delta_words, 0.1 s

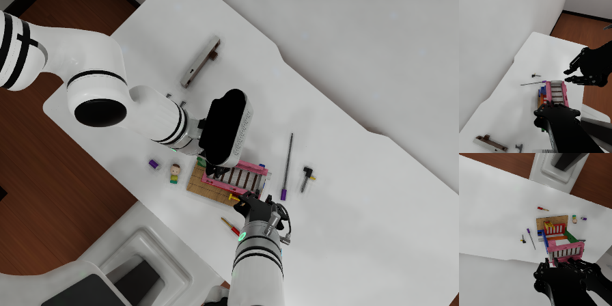R 60 558 -12, 13 91 38, -91 -4 40, 19. L 7 591 63, 42 90 -13, -30 0 -95, 7. Camera 843, 0 99 13, 100 0 0

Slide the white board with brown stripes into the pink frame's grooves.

R right 11 up 3 near 5 tipaway 1 cw 8 tipleft 3 close 1 L left 13 down 5 away 2 tipaway 1 cw 1 tipleft 2 close 7
